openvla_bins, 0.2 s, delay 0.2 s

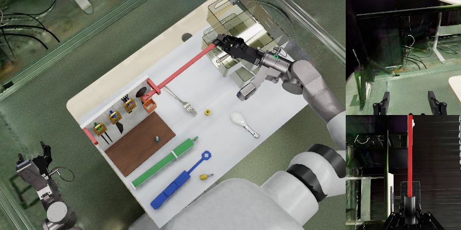R 144 -229 1027, -88 -46 15, 0 -32 -95, 18. L -463 119 1103, -51 -69 51, 85 -49 19, 70. Camera 1206, 0 -31 -95

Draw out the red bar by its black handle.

138 120 131 128 128 128 0 128 128 128 128 128 128 255
